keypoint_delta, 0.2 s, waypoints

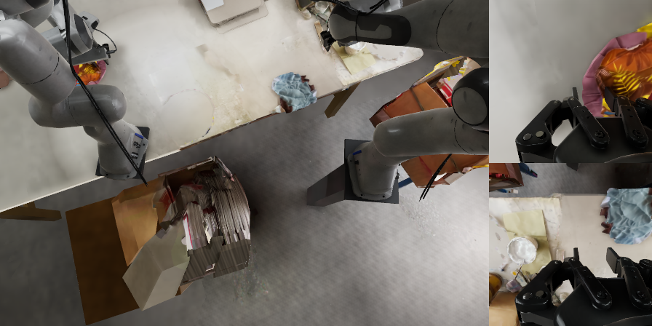R 315 954 635, 0 100 0, -93 0 -37, 46. L -581 1126 668, 0 100 -1, -97 -1 -24, 45. Camera 1147, 0 98 22, 100 0 0

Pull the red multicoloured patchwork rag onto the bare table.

R500500500496500498504500502 L500503500504500502496500499
